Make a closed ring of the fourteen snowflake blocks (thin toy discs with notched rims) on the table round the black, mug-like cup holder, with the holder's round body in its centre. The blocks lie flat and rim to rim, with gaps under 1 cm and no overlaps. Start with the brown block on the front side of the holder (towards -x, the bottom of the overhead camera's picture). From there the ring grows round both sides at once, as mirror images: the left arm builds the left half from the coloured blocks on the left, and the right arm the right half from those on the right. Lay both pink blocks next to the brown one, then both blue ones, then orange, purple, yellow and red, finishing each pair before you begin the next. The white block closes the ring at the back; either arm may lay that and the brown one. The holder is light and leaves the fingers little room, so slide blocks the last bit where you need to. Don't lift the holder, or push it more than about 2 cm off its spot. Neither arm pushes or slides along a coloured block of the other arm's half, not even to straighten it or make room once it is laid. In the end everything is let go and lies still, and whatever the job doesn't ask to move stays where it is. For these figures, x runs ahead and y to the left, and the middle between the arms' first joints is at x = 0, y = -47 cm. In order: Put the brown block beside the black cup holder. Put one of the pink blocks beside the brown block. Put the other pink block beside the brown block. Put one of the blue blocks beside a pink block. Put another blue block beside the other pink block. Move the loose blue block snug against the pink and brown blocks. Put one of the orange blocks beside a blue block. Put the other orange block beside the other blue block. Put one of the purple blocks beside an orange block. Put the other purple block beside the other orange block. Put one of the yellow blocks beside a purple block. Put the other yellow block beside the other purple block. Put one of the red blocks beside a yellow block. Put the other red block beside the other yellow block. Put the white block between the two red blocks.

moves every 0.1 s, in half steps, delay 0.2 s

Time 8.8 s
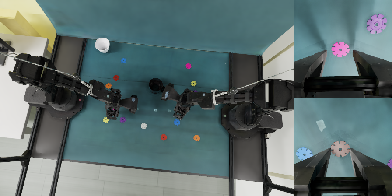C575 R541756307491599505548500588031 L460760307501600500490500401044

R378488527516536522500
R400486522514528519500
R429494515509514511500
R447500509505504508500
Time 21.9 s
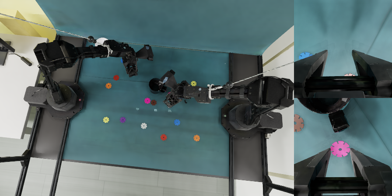C575 R529754317475595521567501575031 L477755368505600501525500403042

R457512496505498506500 L474500557
R466516505 L492506525
R471514507 L501512506
R479508506 L495516492
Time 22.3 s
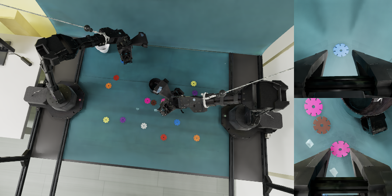C575 R523757314472593524565500576031 L471756380501600500526500403042

R484500504 L486518483
R486496503 L480524478
R488494503 L480522482
R486492503 L488510485
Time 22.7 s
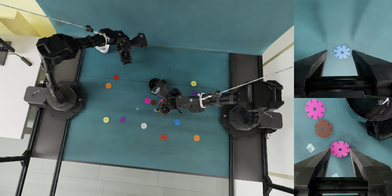C575 R522758314472593524565500576031 L470759379501600500526500403042

R488492505 L493502491
R492494503 L497496494
R496496502 L499494494
L499494494
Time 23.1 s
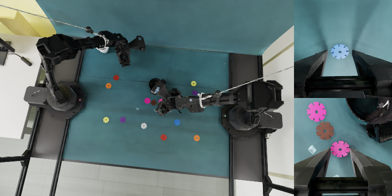C575 R520758314471593524565501576031 L469761378501600500526500403042

L497496494
L499494494
L502494498
L502496498
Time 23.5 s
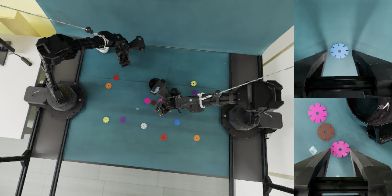C575 R520757314471593524565501576031 L468761377501600500525500403042

hold
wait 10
R500512502502500498500 L498504498
R502522504502500496500 L494506499
R502520502 L494508499
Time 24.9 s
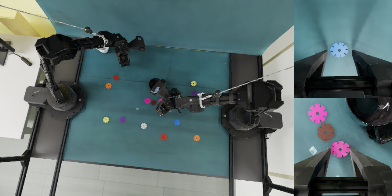C575 R520758314471593524565501576031 L468761377502600500525500403042

R500512502 L496510500
R500506502500500498514 L498510498500500502500
R498504500500500500511 L498512500
R498502500500500500506 L500516500498500502500
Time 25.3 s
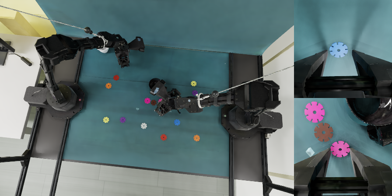C575 R520760314472593525565499576035 L468762377502600500525500403042

L498518498
R498488500 L498520498496500504500
R500476498498500502500 L498520498
R503464490496492500500 L498518498496500504495
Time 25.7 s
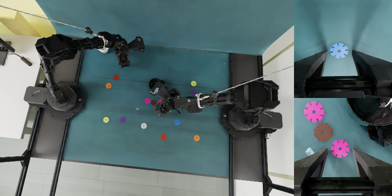C575 R520760315473593525565499576042 L468762377502600501525500403042

R508452481496486498500 L498516500498500504495
R522460460491470491500 L498518498498500504491
R532474436486454483500 L498518498496500504493
R542484419484444478500 L500516498496500504491
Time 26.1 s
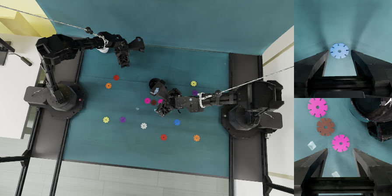C575 R523756312475595520558498582042 L467762377501600501524500403035

R551490406483440472500 L498518498496498504494
R554492400487438469500 L498496498498500502500
R556494398491438467500 L498474498500498500500
R542490417493448475500 L507460485502502498500
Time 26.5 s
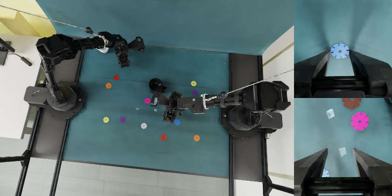C575 R531755299488599504524499597042 L467762377501600500524500403031

R528490437496462484500 L515448474502504496506
R527506467497480492500 L535464434501510492500
R528522483498490496500 L548482401501516490500
R529528493 L560494375503520486500
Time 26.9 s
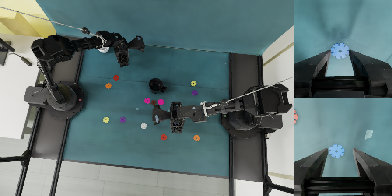C575 R537755288500600501499499600042 L469755373503600501522500402031

R528528495 L563500365501522486500
R522518496 L563500365500522484500
R514510495 L563502365500522484500
R512504495 L561502367501522486500
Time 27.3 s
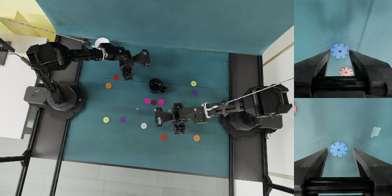C575 R540759288500600500498500600042 L478754354510599501511500401031

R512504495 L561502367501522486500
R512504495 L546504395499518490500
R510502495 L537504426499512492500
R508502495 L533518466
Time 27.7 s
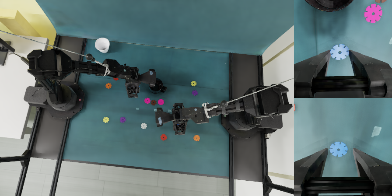C575 R540759288500600500498500600042 L488754331519598499496500400029

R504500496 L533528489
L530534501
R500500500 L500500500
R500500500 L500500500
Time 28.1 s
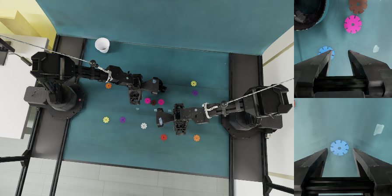C575 R541760287501600500497500600042 L493756324522598498493500400028

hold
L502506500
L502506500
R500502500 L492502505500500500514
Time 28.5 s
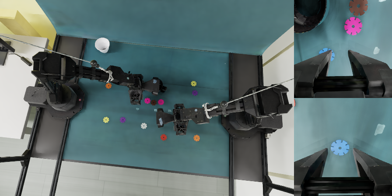C575 R541760287501600500497500600042 L493756325522598498493500400028

R502506500 L481496512500502500514
R502510500 L451488529500502500508
R502512500 L428484546
R502512502 L409478558
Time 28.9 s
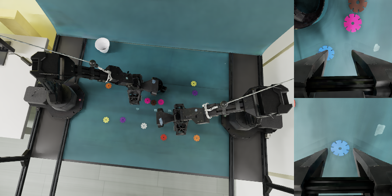C575 R541760287500600500497500600042 L491755325522598498491500400040

R504514500 L402476560
R504514500 L401478556500498502500
R504514502 L405480554
R504516502 L428488540
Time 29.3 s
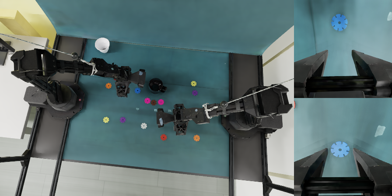C575 R541761287499600500497500600042 L473750335523597498490501400040

R506516501501502494500 L448496525
R506514501501502494493 L473502511
R504512500502500496493 L486508503
R504510500500500496491 L494510501
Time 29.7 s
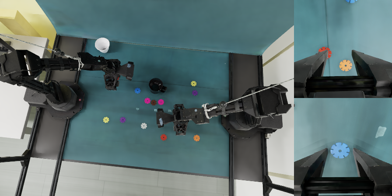C575 R541762287500600500497500600039 L464747341523597499490501400040

R504510500500502496494 L496510500
R504512500 L496510500
R504510502 L496510500
R504510500 L498510500
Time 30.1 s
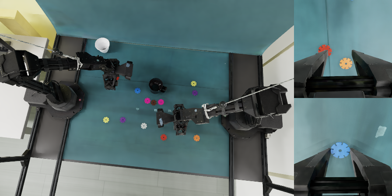C575 R541762287500600500497500600032 L463747341523597499490501400040

R504510500 L498508500
R504510500500500496494 L498506502
R502510500500502496494 L500504502
R504510500500500496495
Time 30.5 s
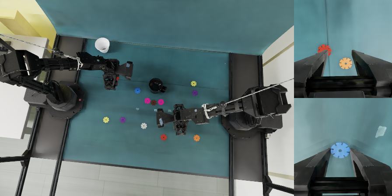C575 R541762287500600500497500600031 L463747341522598498491500400040

R504510500500502496505
R502510500
R504494500500500498500
R504476500
R501460506500510502500
R491446511501518508500
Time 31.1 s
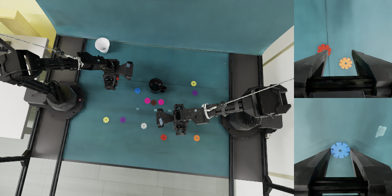C575 R542762287501600500497500600031 L463748341521598498491500400040

R481456530501542514500
R478472544502562516500
R476484557504578520500
R478492563508582519500
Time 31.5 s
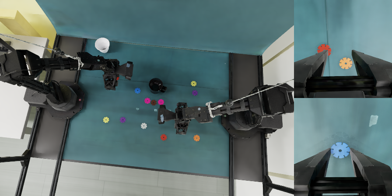C575 R541755290497600501519500598031 L463748341521598498491500400040

R480496562510582517500
R480496562512582517500
R480494562516582514500
R482498564517580512500
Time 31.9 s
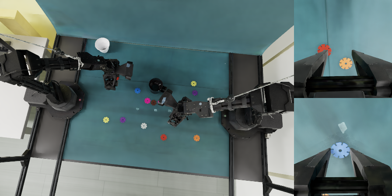C575 R538755298489599508561500579031 L463748341521598498491500400040

R480498564519580508500
R479498567519582506500
R479500567521582504500
R479500567520582502500
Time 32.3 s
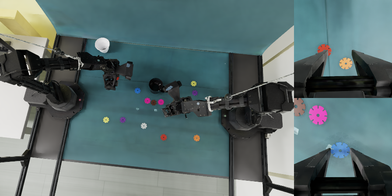C575 R535754308490597523593501537031 L463748341521598498491500400040

R482498556518564500500
R485496546514546499500
R483506532508526497500
R476516523506512497500
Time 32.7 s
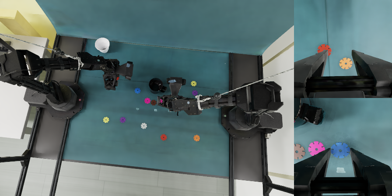C575 R532755316502594534600501492031 L463748341521598498491500400040

R478522518
R482520516
R489512515
R491504513
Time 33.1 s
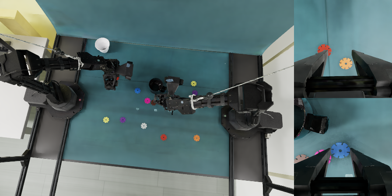C575 R529758319506593536599499485031 L463748341521598498491500400040

R495500515
R497498512
R495498513
R497498512
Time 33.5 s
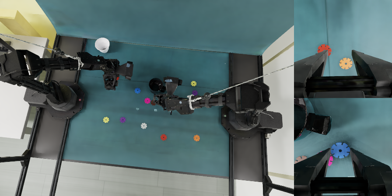C575 R528759319506593536599499485031 L463748341521598498491500400040

R497498510
R498498504
hold
hold
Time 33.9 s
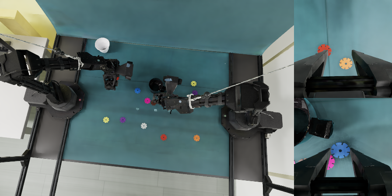C575 R527759320506593537599500484031 L463748341521598498491500400040

hold
R502510500
R504516500500498498500
R504516500
R504512500
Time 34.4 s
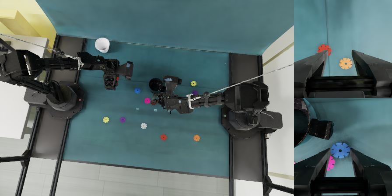C575 R527759320506593537599500484031 L463748341521598498491500400040

R506508499500500496514
R506504499500500498511
R504502500500500498506
hold
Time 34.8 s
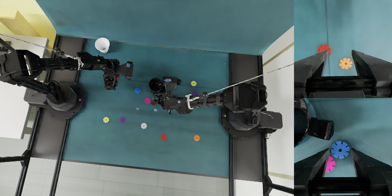C575 R527761320506593537599499485042 L463748341521598498491500400040

R504502500
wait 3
R502488500498500502500
R500476502498502504500
R505464491498492504500 L514508495500500504500
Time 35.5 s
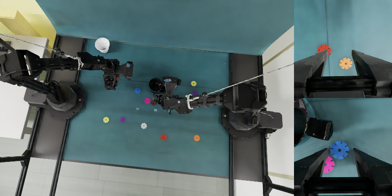C575 R527761320507593537599499485042 L463748341521598498491500400040

R509452485496482504500 L531516491501496506500
R522464460492456505500 L576530478501488512500
R534478438488434503500 L609540469502480518500
R542490415484416502500 L626530459500480522500
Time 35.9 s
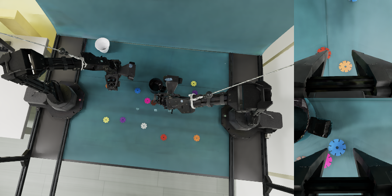C575 R529757319504593536600499492042 L466750341518598498494499400040

R547492407484410500500 L631514460500480524500
R549492407484410500500 L601504470502486518500
R549494407483410496500 L572498481501490512500
R549496407485410493500 L537500490500494504500
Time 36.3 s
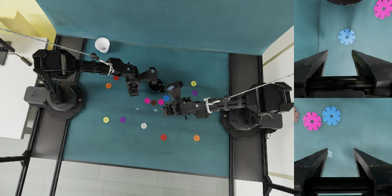C575 R538755304489597524587498549042 L489756334503600500509499400040

R551498408485412491500 L518506496
R551498406489412489500 L496508496
R551498406491412489500 L483510496
R553500406492410485500 L475514494
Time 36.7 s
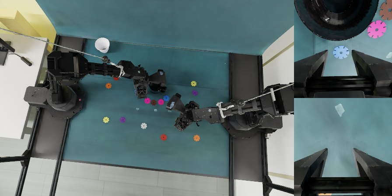C575 R547755290487599509547499588042 L493758333500600500511500401040

R553500406494410484500 L475512494
R553500410496414484500 L485502495
R553500412499416486500 L493492495
R541500431501436490500 L498488496
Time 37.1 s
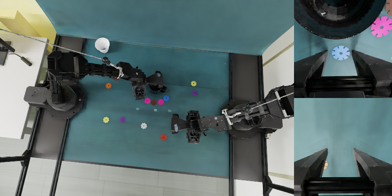C575 R556754274494600501491499600042 L490762333500600500511500401040

R531502451501456492500 L498486496
R524516479500478496500 L498488496
R526530495498492498500 L496488496
R526534503 L498490498
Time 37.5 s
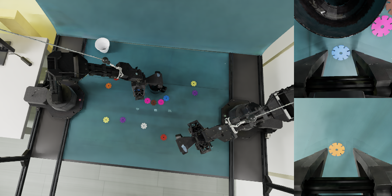C575 R562755266499600501460499592042 L489762333500600500511500401040

R522532504 L502490498
R516524502 L502494498
R510514499
R506508497
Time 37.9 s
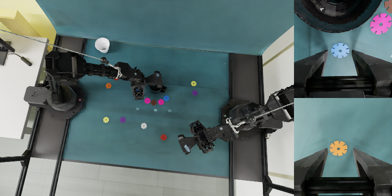C575 R565759267499600500460500592042 L489761332501600500512500401040

R508508497
R508508497
R506508497
R506506497
R504504498
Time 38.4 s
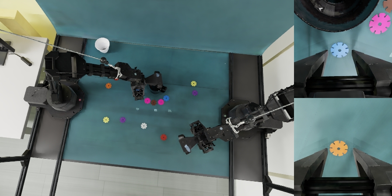C575 R566760267499600500460500592042 L489761332501600500511500401040

hold
hold
hold
hold
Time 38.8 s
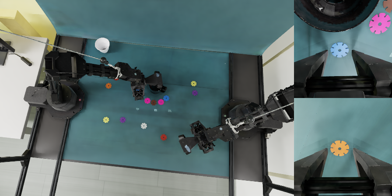C575 R566760267500600500460500592042 L489761332501600500511500401040

hold
L496504500
L494508503
L494510505
L494512503
L496512502
L494518503500500504500
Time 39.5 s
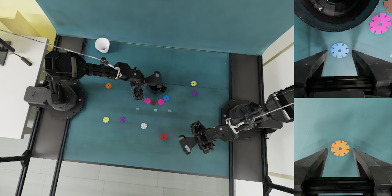C575 R566760267500600500460500592042 L489761332502600500511500401040

L494520503
L492524503
L492524503
L492526501499500506500
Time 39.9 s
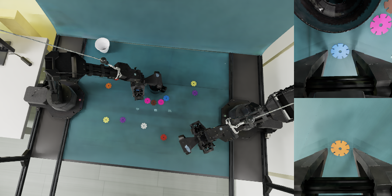C575 R566760267500600500460500592042 L489762332502600501511500401040

L492522501499500506494
L492522501499500506494
L492522501499500506492
L492522501499500506494
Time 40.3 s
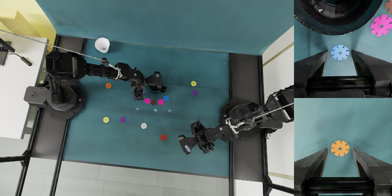C575 R566760267500600500460500592042 L489762332502600501511500401038

L490522501499500506500
L490522501499500506500
L492522501499500506500
L492522503
